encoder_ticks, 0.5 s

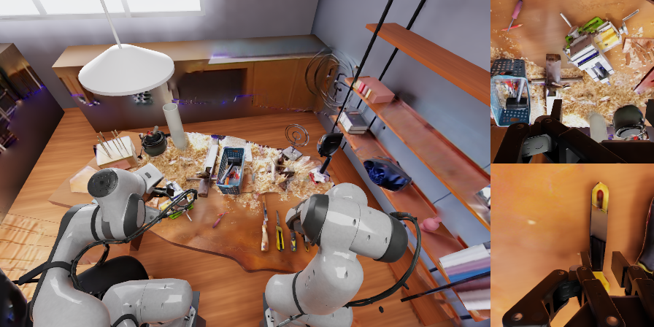R joints -16 6 -5 -161 1 166 -24, 339 -377 33, -2 0 -100, 0 100 0, 31. L joints 4 -63 6 -162 3 126 5, 343 290 397, 47 0 -89, -1 100 0, 89. Camera -96 -28 1114, 64 -2 -76, 1 -100 3
1863,2117,1988,218,2061,3936,1778,31,2089,1326,2121,209,2077,3479,2108,89

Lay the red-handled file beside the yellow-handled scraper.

2009,1971,2132,177,2101,3855,2145,37,2089,1326,2121,209,2077,3479,2108,89
